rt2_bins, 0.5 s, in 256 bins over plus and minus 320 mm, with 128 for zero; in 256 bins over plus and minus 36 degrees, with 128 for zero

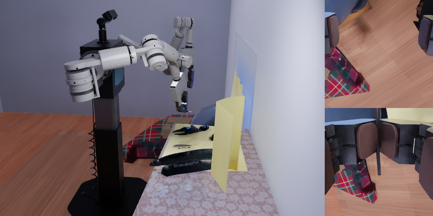R 451 248 112, 15 44 -88, -31 -83 -47, 14. L 443 432 218, -8 -4 -100, -64 -77 8, 102. Camera 523 -1774 866, -10 93 -34, 99 11 0

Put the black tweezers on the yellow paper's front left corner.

0 127 128 114 128 128 128 221 128 128 128 128 128 128 0
